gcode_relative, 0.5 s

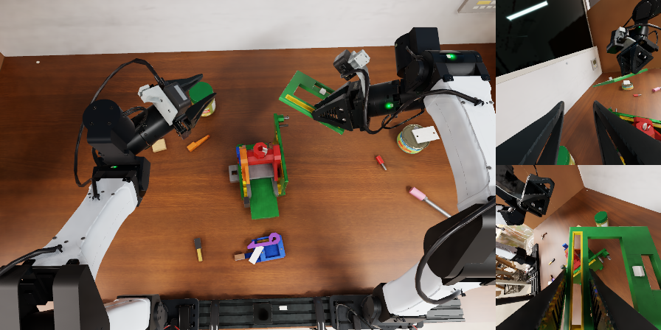R 381 -116 259, 13 85 -52, 81 -39 -44, 30. L 411 108 302, 60 -80 5, -75 -58 -30, 39. Camera 67 31 785, 36 0 -93, -2 -100 -1

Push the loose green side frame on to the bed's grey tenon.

T1 G91 G1 X0.5 Y54.3 Z16.2 A9.6 B9.5 C-4.0 S0.0
T2 G91 G1 X0.9 Y-0.5 Z0.0 A0.1 B0.1 C0.1 S38.3
